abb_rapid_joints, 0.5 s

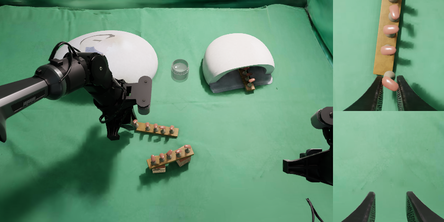R joints 11 49 -33 -8 49 12, 200 -286 152, 49 -2 -87, -1 -100 1, 29. L joints -29 116 -79 -17 50 77, 340 69 41, -1 -33 -94, -100 6 -1, 13. Camera -1 -13 681, 50 0 -86, -1 -100 0
T_ROB_R: MoveAbsJ [10.6,48.9,-32.5,-7.9,48.9,12.4], vmax, fine, tool0;
T_ROB_R: g_MoveTo 29.4;
T_ROB_L: MoveAbsJ [-28.8,116.3,-79.0,-16.9,50.1,77.0], vmax, fine, tool0;
T_ROB_L: g_MoveTo 12.9;

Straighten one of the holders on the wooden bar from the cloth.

T_ROB_R: g_MoveTo 29.7;
T_ROB_L: MoveAbsJ [-29.8,120.0,-83.7,-15.6,52.9,80.7], vmax, fine, tool0;
T_ROB_L: g_MoveTo 0.0;
